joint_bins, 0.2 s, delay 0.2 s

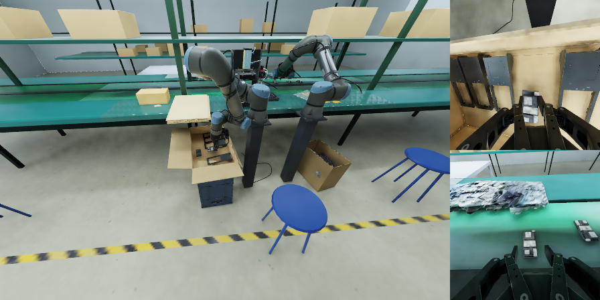R joints -90 -143 -77 -6 88 3, 895 -357 784, 70 -5 -71, -7 -100 0, 62. L joints 36 -148 -151 24 77 214, 7 526 523, 21 3 -98, -98 -4 -22, 36. Camera -926 608 1254, 77 -13 -63, -17 -99 0

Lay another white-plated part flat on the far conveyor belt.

129 135 120 128 135 121 182 128 128 128 128 128 128 0
